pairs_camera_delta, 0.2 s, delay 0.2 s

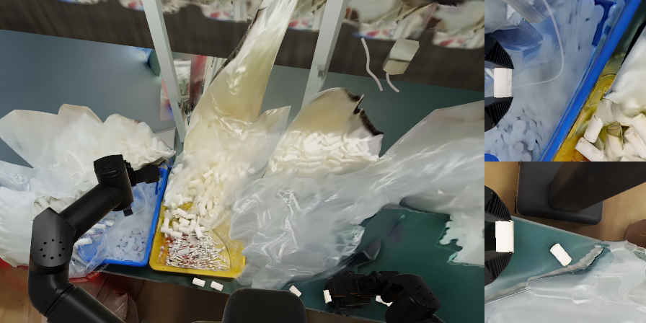R 276 420 1102, -41 46 79, -6 -87 48, 33. L -397 161 1220, -12 56 82, 39 78 -48, 32. Camera 1252, 0 -49 -87

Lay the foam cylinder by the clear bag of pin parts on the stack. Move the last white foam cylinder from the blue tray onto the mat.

R: position x=+0 y=-4 z=-6 grip=-1 | L: position x=+0 y=+0 z=+0 rotation rx=+0.0 ry=+0.0 rz=-0.1
